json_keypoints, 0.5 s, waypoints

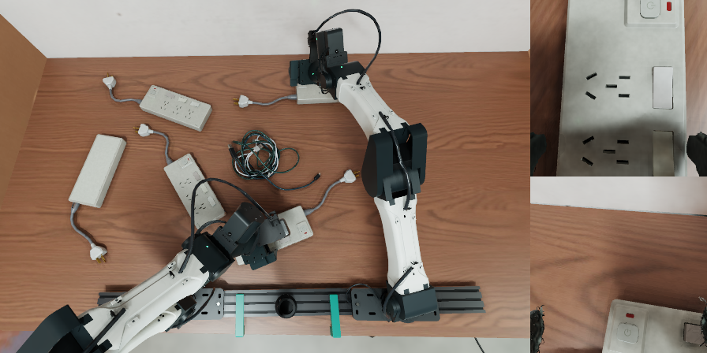R 646 -71 82, 67 28 -69, 22 -96 -18, 92. L 166 49 50, 24 -48 -84, -92 -38 -5, 92. Camera 75 31 788, 32 3 -95, 0 -100 -3
{"right": {"points": [565.7, -104.3, 164.2, 633.8, -16.9, 91.7, 658.6, -124.2, 72.0]}, "left": {"points": [137.4, 106.7, 151.6, 114.9, 28.3, 47.4, 218.1, 70.6, 53.2]}}

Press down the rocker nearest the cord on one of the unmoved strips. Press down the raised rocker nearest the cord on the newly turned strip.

{"right": {"points": [562.9, -101.6, 145.4, 629.0, -15.3, 69.6, 652.3, -123.6, 50.1]}, "left": {"points": [169.6, 29.9, 193.1, 150.0, -18.6, 71.3, 253.2, 21.8, 90.5]}}
